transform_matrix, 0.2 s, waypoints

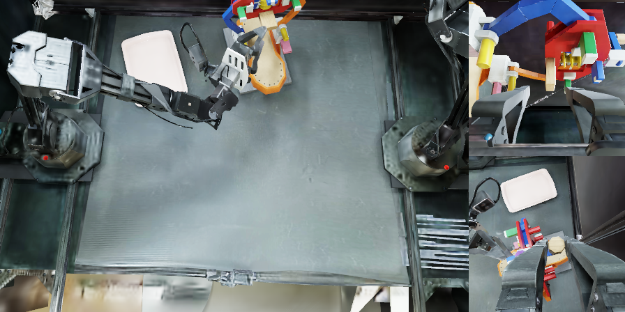R 322 -36 378, 1 70 -71, 100 -2 -1, 17. L 211 -35 210, 88 -48 1, -1 0 100, 43. Camera -284 22 937, 28 0 -96, 2 -100 1
right matrix: 0.026 1.000 0.006 0.322 0.711 -0.023 0.703 -0.036 0.703 -0.014 -0.711 0.378; gripper: 0.017
left matrix: 0.479 -0.006 0.878 0.211 0.878 -0.001 -0.479 -0.035 0.004 1.000 0.005 0.210; gripper: 0.043

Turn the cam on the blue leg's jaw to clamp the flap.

right matrix: 0.026 1.000 0.005 0.322 0.710 -0.022 0.704 -0.036 0.704 -0.015 -0.711 0.378; gripper: 0.000
left matrix: 0.481 -0.015 0.876 0.209 0.876 0.000 -0.481 -0.036 0.007 1.000 0.014 0.212; gripper: 0.044
